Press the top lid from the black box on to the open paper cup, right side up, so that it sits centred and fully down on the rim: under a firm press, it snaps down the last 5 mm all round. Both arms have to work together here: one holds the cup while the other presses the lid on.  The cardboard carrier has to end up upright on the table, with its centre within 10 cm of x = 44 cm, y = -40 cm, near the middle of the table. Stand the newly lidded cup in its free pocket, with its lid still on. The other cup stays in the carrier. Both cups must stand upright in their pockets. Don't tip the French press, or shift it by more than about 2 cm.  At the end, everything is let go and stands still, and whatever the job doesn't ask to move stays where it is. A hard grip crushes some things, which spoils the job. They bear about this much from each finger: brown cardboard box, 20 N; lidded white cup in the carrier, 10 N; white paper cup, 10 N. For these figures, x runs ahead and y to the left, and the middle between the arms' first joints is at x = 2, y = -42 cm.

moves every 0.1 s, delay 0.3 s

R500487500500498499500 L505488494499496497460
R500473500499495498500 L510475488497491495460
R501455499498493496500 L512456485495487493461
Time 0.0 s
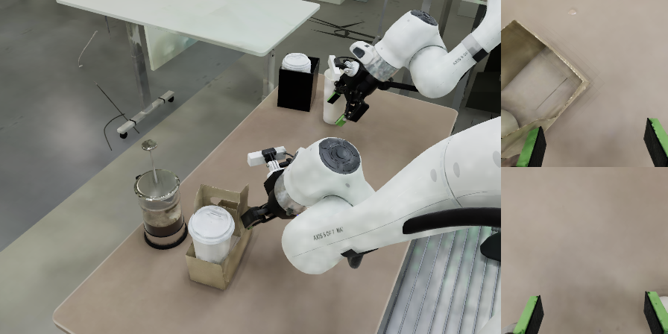C541 R559683511448585508486482597082e691575493 L508688416469587539588511546083e590576315

R502450498498492495500 L511450485494485491470
R501449501498491495500 L506448491494485490479
R501450504498490495500 L502447497494485490489
R503453514498489495500 L497450499494485490500
R504455522498489494500 L494453499494485490500
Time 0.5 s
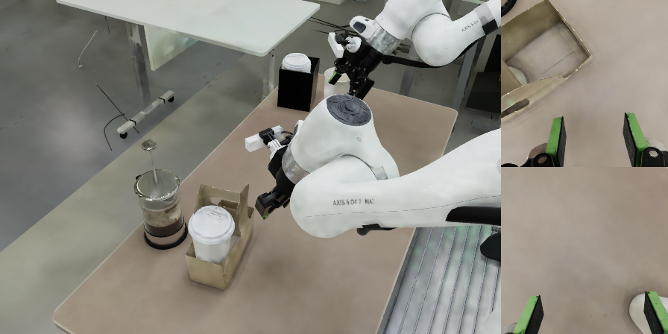C541 R559664511452588501475484595082e701575494 L512671411473592527577504563047e601577306

R505469528498490495500 L487468499495487492500
R504480529498492496500 L484479499496489493500
R504489527498493496500 L483486497497490494500
R505491530498493496500 L478489496496490493500
R505492532498493497500 L474493495496490493500
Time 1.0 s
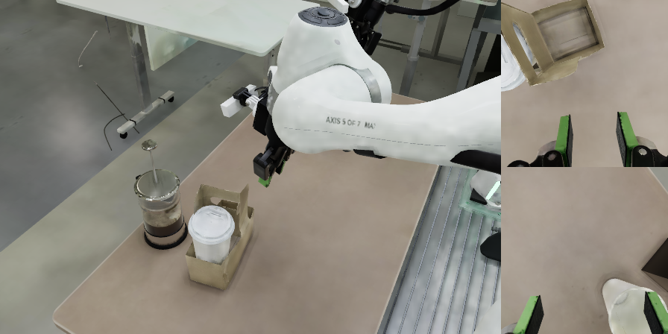C541 R561642523461592490456490589082e702576498 L508648409484598512557499582040e598577311

R504496533499494498500 L469497496496490493500
R504497531499494497500 L468499495497490494500
R505496530499494497500 L468500494496490494500
R504496529499494497500 L468503494497491495500
R503497519499496499500 L478502498498495496500
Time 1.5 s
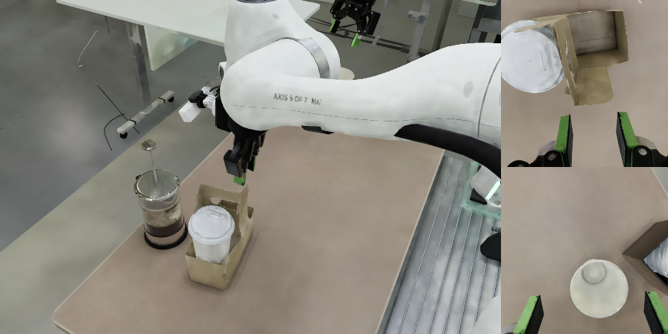C541 R564639539467593485446495584082e697575501 L496645407494600504541499591040e587576320

R502498515499497499500 L493498499
R503498515499497499500 L502497500
R503498517499497498500 L501498500
R501498512
R500499508500498499500
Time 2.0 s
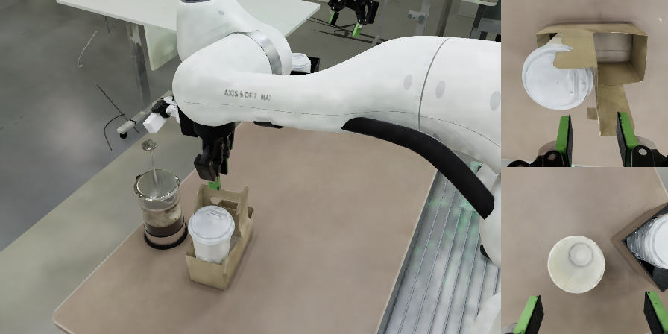C541 R567638551472594482440497580082e690575503 L486646405500600500532500595040e577577327

R501498507
R501498507
R500499507499498500500
R501499507
R500499507
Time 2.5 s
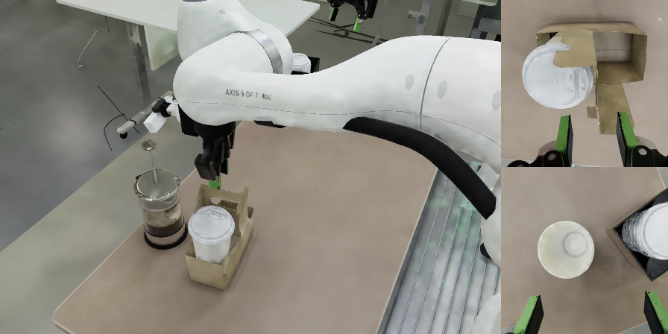C541 R568638557474595480437499578082e686575504 L486646405500600500532500595040e577577327

R500499503
hold
hold
hold
R491504506502492499500 L502510502500500500484
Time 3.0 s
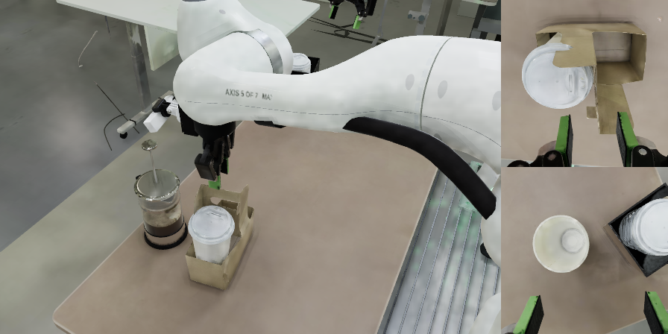C541 R568638559474594479436499577082e682576505 L486646405500600500532500595040e577577327

R483510512504485498500 L504520505500500500484
R475514516505483497500 L503526506500500501487
R476512515505483498500 L501523504
R479508515504483499500 L500520500
R480509516504482499500 L499521499
R478512516505482499500 L499514500500500500478
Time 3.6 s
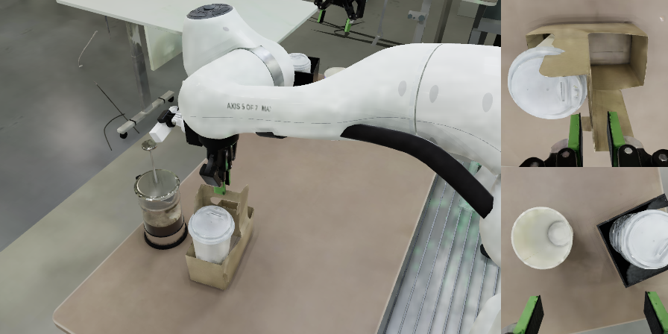C541 R560643565482597481419497559082e669579507 L487654406500600500532499595024e577577327

R477512515505483498500 L499504500500500500478
R478510515505483498500 L499498501500500501481
R479510516504483499500 L500499500499500500491
R478511515504483499500
R479511515505483499500
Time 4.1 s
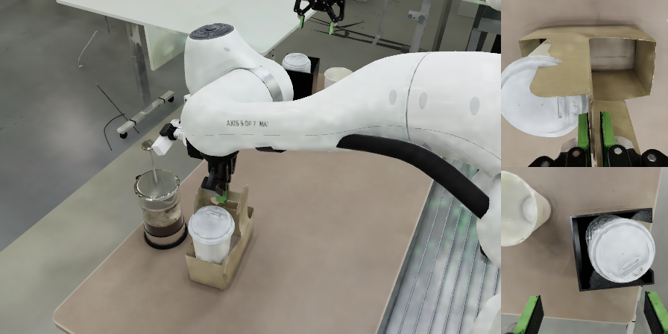C541 R549650573491599485404495528082e651586510 L487659406500600501532499595003e576577327

R480512514505483498500 L499490500
R483514512505483498500 L500479500
R491507507503490499500 L500482500
R494508504503491500500 L501494500
R495510503504489500500 L500504500
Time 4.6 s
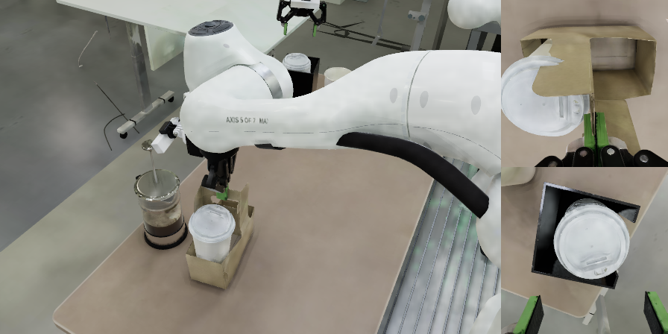C541 R538657580497600492400497495082e638596515 L487656406501600500532500595003e576577327

R494515504504490499500
R496513503503492499500
R499507502502493500500
R500506501502495500500
R500507500502496500500
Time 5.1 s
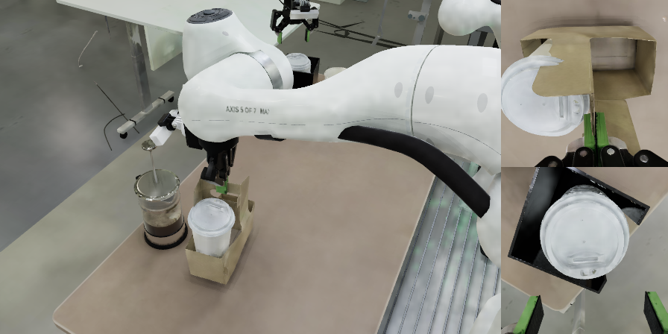C541 R535663582499600496402498479082e635600516 L487654406501600500532500595003e576577327

R499507499502495500500
R500506499502495500500
R501506500502496500500
R500503500
hold
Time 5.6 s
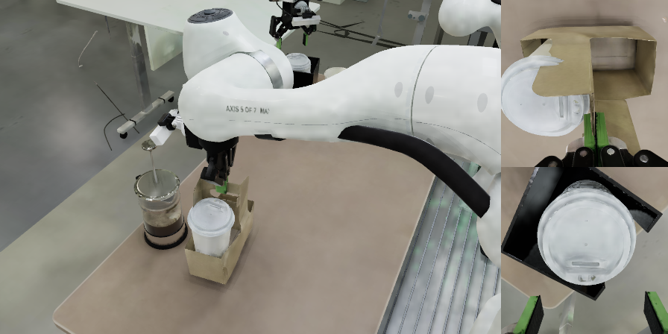C541 R535667582500600499405500468082e634600515 L487654406501600500532500595003e576577327

hold
hold
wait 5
R501506500 L508499507500507500497
R501513499 L515498514500515500497
R501517499 L519497519501518500497
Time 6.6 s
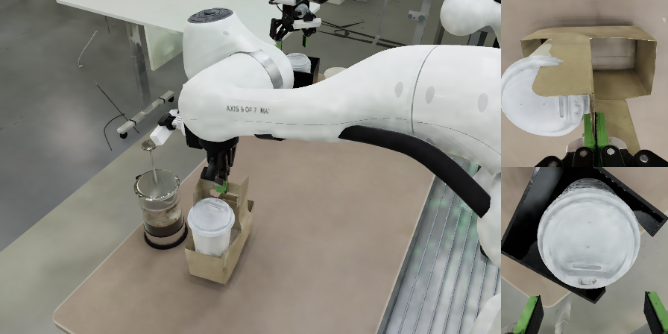C541 R535668582500600500406500466082e635599514 L487654406500600500532500595003e577577327

R501515498 L517498516500518500498
R502508496 L516499515500518500498
R503503495 L518499517500518500498
R503500494 L517498517500518499498
R502500494 L516498516500517499498
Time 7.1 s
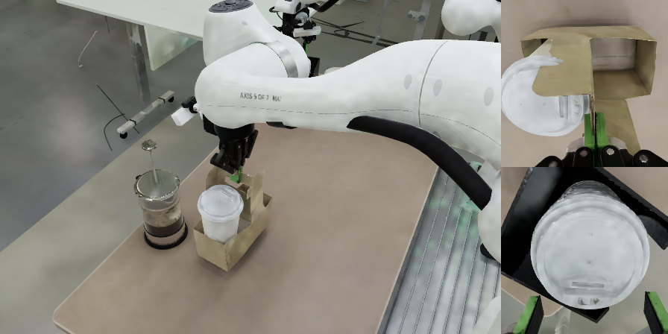C541 R536674581500600500406500466082e635598514 L496653415500600500560500580003e578577328

R501500496 L517499517500517499498
L517500518500518499498
L517500519500518499498
L516500518501518499498
L517500518501518499498
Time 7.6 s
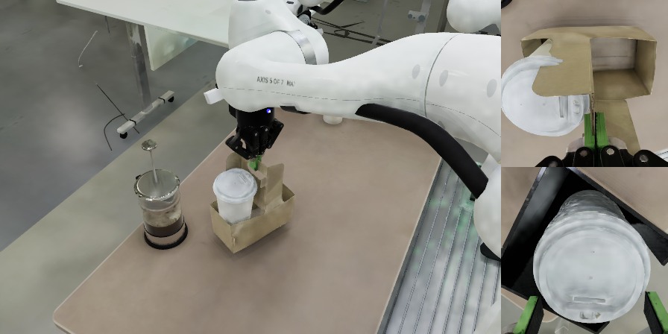C541 R536674579500600500406500466082e637597512 L505653423500600499584501555003e579577329

L517500518500518499498
L517501519500518500498
L516501519500517500498
L516501517500517500498
L516501517500518499498
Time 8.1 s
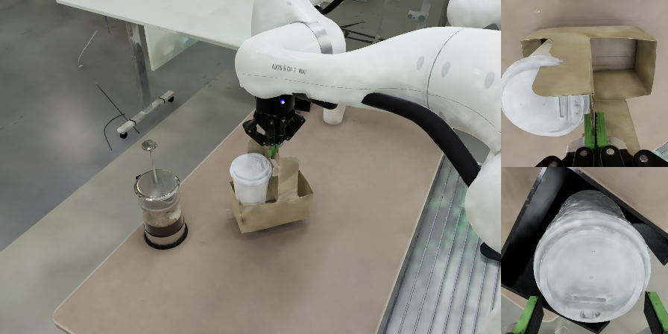C541 R537674579500600500406500466082e637597512 L515653433500600500597500523003e579578332

L516501518500518499498
L516501518500518499498
L516501518499518500498
L517501518499518500498
L516501518500517500498
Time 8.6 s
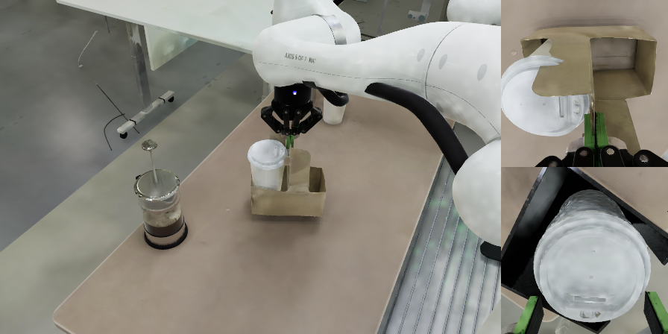C541 R537674579500600500406500466082e637597512 L524653442500600501599500489003e579578335

L514501515500516499498
L508501510500510499498
L505504508500507500498
L504506507500508500498
L506507507500507500498
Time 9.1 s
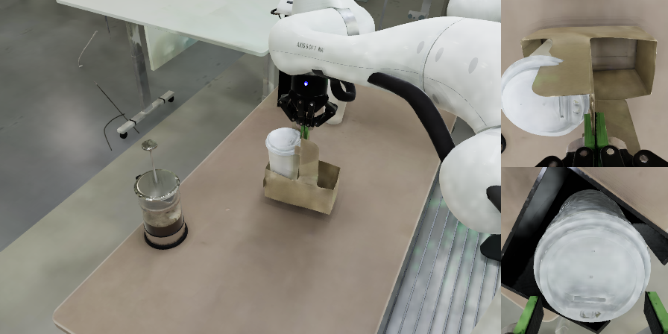C541 R537674579500600500406500466082e637597512 L532654450500600500592500461003e578579338

L503505505500504499498
L500505502
L499506501
L500508502
L500508502
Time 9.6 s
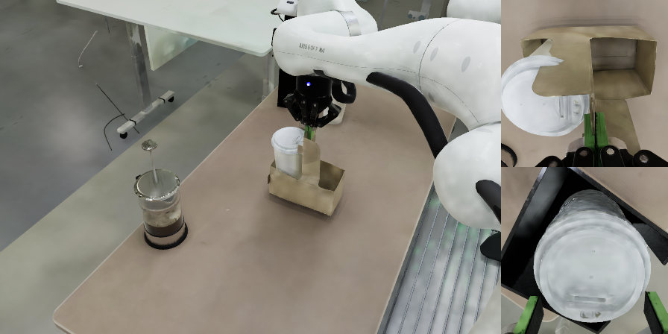C541 R537674579500600500406500466082e637597512 L534656452500600500588500453003e577580340

L501507502
L501505502
L500502502
hold
hold
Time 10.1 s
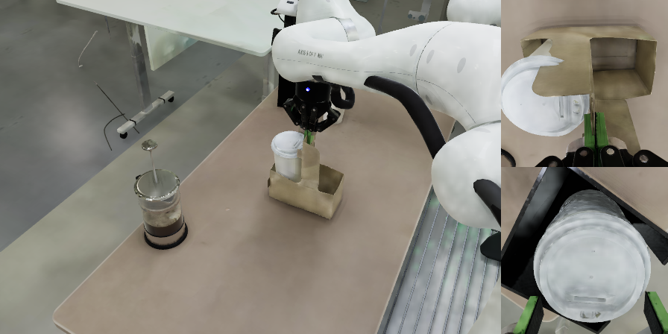C541 R537674579500600500406500466082e637597512 L535660452500600500588500453003e577580340

hold
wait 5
R500500500500501500493 L500501500499500500528
R500500500500501500493 L500501499499500500528
R500500500500500499495 L500500499500500500525
R500501500500500499495 L500496500500500501516
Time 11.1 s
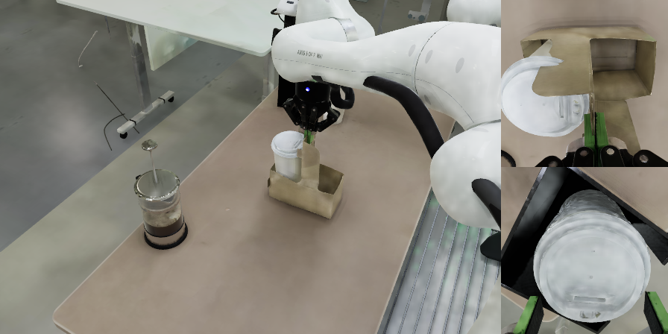C541 R536674579500600500406500467081e637597512 L534660452501600500588500453004e577580341

R501501500500500500495 L500496499500500501507
L501497498
L501498499
L500498498
L500498498
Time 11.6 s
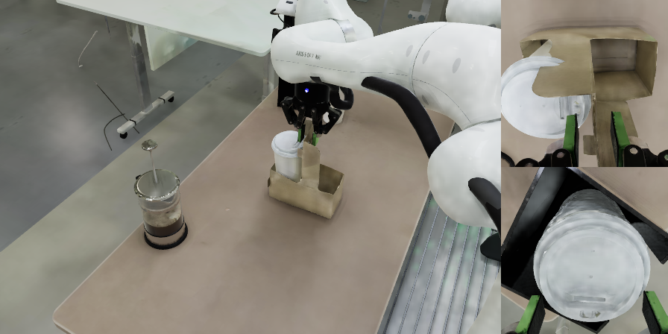C541 R536674579500600500406500467080e636597512 L534660453501600500588499453030e576580341

L500497499
L500497499
L500497499
L500497499
L500497499
R500488500 L501484499
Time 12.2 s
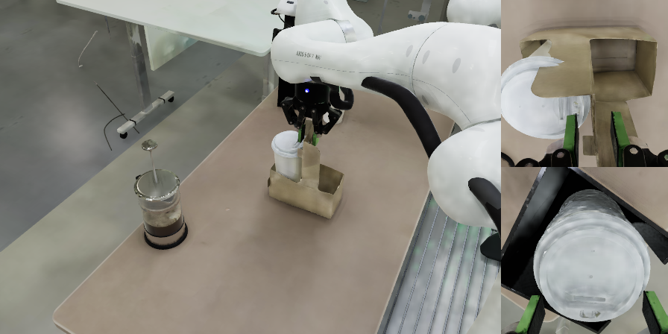C541 R537674579500600500406500467080e637596512 L534660453501600500588499453030e577580341

R500475500 L501471499
R504460495 L505467507503498500540
R509456491 L510474514506496501540
R516473482 L516492522509494501540
R521490476 L518500525511493501540
R521501477 L515505521510494501532
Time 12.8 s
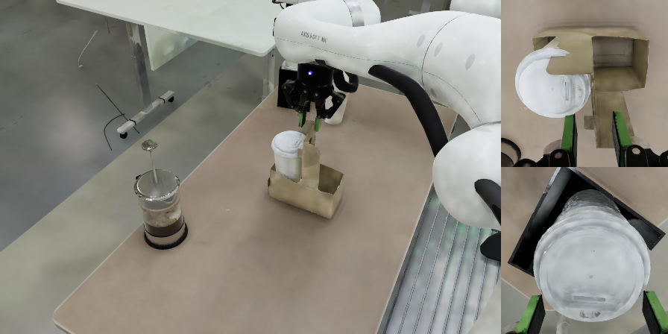C541 R538663578499600500406500467080e639594512 L535649455500600503589502455037e578580340

R520500479 L515504521510494501523
R522500478 L516502523511493501515
R521503477 L517503523510494501506
R511501488 L517504523511493502500
R502499500 L516503527512492502500
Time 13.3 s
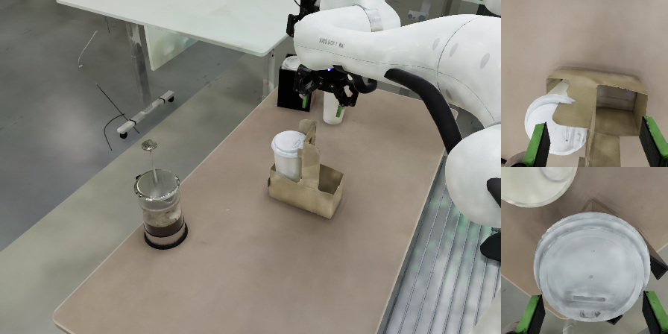C541 R548659566500600500406500467080e651585507 L544649467496598521594511467080e581579338

R498499504 L514504521510494502500
R498499502 L514504521509494502500
R499498501 L514502526512492502500
R499498501 L516504524510494502500
R499498501 L514506523509494502500
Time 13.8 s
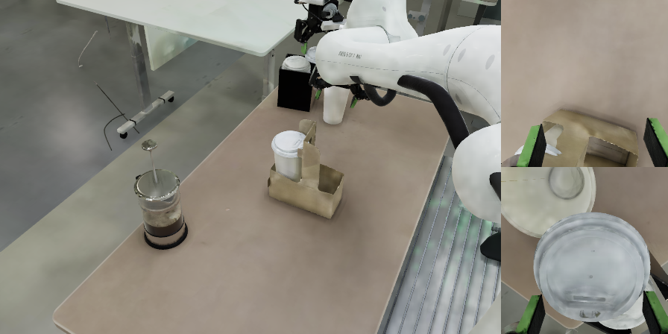C541 R552660561500600500406500467080e658582505 L552650480490592539597518482083e583579338

R499498501 L513502526511492502500
R499498501 L515502524510494502500
L515505523510494501500
L512501526512492502500
L514503524510494502500
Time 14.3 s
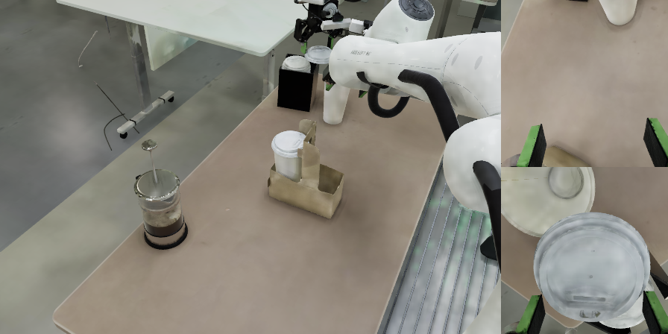C541 R552659561500600500406500467080e658582505 L561652493481582554597523498083e582580342

L514504524510494502500
L512500527512492502500
L513502524510493502500
L514505525510493502500
L510504527514491502500
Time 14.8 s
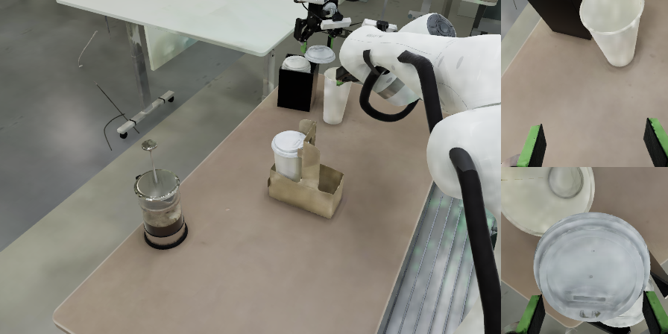C541 R552659562500600500406500467080e658582505 L569653506471568567596524517083e581584351

L510506521510494502500
L510510520510494502500
L505508522514491502500
L511517526517490504500
L514523525516490503500
